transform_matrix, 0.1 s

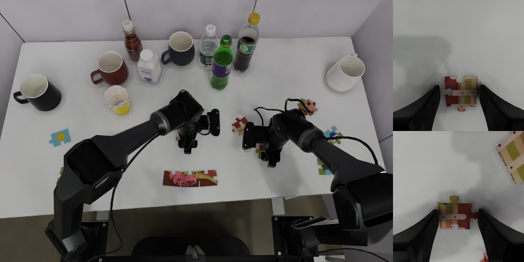R 246 -238 13, -1 1 -100, 99 -16 -1, 54. L 291 2 13, 2 0 -100, -100 1 -2, 56. Camera -3 -2 848, 35 -3 -94, -2 -100 2
right matrix: 0.157 0.988 -0.006 0.246 0.988 -0.157 0.006 -0.238 0.005 -0.007 -1.000 0.013; gripper: 0.054
left matrix: -0.012 -1.000 0.017 0.291 -1.000 0.012 -0.001 0.002 0.001 -0.017 -1.000 0.013; gripper: 0.056

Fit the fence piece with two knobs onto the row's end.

right matrix: 0.142 0.990 -0.007 0.241 0.990 -0.142 0.006 -0.232 0.005 -0.008 -1.000 0.031; gripper: 0.047
left matrix: -0.012 -1.000 0.015 0.289 -1.000 0.012 -0.003 0.004 0.002 -0.015 -1.000 0.020
